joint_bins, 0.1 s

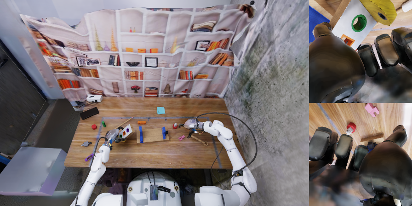R joints -40 -61 -7 -101 -22 35 50, 513 -242 187, -17 30 -94, -87 -50 0, 90, tips 31 -116 241, 30 -225 240, 36 -146 143, 59 -145 137, 72 -151 119. L joints 75 43 -1 -121 29 15 -13, 523 254 132, 27 -47 -84, 92 37 9, 67, tips -51 137 227, -53 221 224, -21 159 126, 2 160 127, 18 171 111. Camera -65 37 1289, 62 -3 -78, -2 -100 2

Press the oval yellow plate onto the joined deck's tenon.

128 128 128 128 128 128 128 249 128 128 128 128 128 128 128 128 128 128 128 128 128 128 128 119 135 135 126 134 134 117 66 128 128 128 128 128 128 128 128 128 128 128 128 128 128 128
